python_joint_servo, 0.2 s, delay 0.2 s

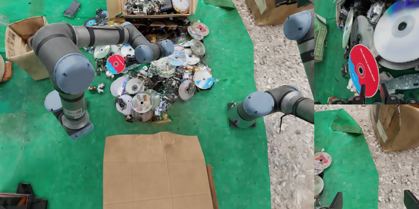R joints -73 -53 -111 -78 81 16, 370 -543 437, 48 -1 -88, -2 -100 0, 88. L joints -139 -111 -108 -86 124 -70, 286 175 87, 12 72 -68, 21 -69 -69, 25. Camera -300 -13 1125, 30 1 -95, 2 -100 -1
right.servo_j([-1.268, -0.927, -1.945, -1.364, 1.417, 0.275])
right.gripper.move(0.088)
left.servo_j([-2.428, -1.938, -1.884, -1.495, 2.172, -1.218])
left.gripper.move(0.025)

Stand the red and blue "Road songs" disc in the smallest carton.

left.servo_j([-2.383, -1.949, -1.977, -1.365, 2.196, -1.174])
